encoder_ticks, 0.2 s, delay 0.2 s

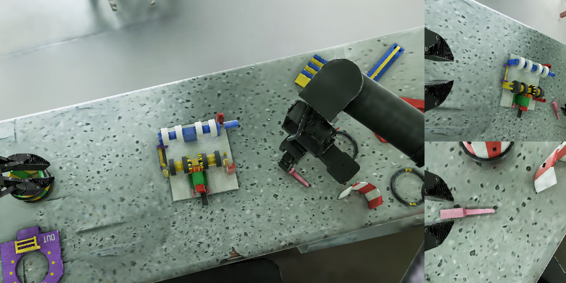R joints -74 -50 79 -88 43 -86 60, 375 -255 58, -5 -2 -100, -56 83 1, 26. L joints -101 90 -97 -119 43 34 -61, 401 301 212, 14 -56 -82, -97 -25 0, 26. Camera 148 -13 1018, 31 -5 -95, -17 -99 0
1209,1480,2942,1044,2532,1072,2726,26,899,3070,944,699,2541,2432,1354,26

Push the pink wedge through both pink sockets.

1200,1495,2943,1025,2592,1044,2677,26,899,3070,944,699,2541,2432,1354,27
